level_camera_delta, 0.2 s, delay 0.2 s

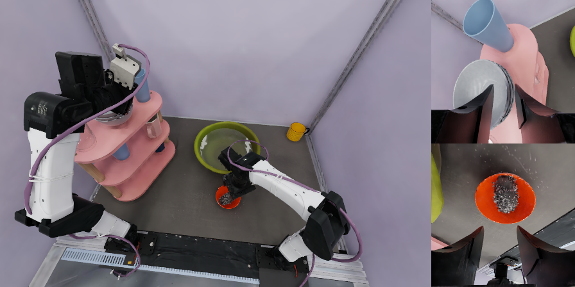R 75 702 298, 4 99 16, 41 13 -90, 51. L -281 350 453, 4 41 91, 86 45 -24, 29. Camera 827, 2 79 62, 100 -2 0

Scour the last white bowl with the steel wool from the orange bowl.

R500500500500500500501 L521484463507505499501
